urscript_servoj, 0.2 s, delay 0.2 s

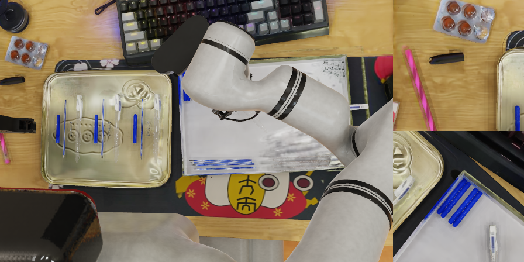R joints 42 99 -118 -103 -127 -105 198, 261 -156 35, 0 0 -100, 69 -72 0, 16. L joints -38 -68 128 123 -72 -90 -69, 216 232 70, 0 0 -100, -1 -100 0, 16. Camera 145 -202 862, 8 15 -99, 0 -99 -15
servoj([0.7310, 1.7257, -2.0650, -1.8004, -2.2090, -1.8306, 3.4619]) # right
rq_move(191) # right
servoj([-0.6602, -1.1902, 2.2303, 2.1420, -1.2525, -1.5641, -1.2076]) # left
rq_move(191) # left

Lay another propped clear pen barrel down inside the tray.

servoj([0.8132, 1.5788, -1.9761, -1.8681, -2.0272, -1.9905, 3.3104]) # right
rq_move(141) # right
rq_move(192) # left
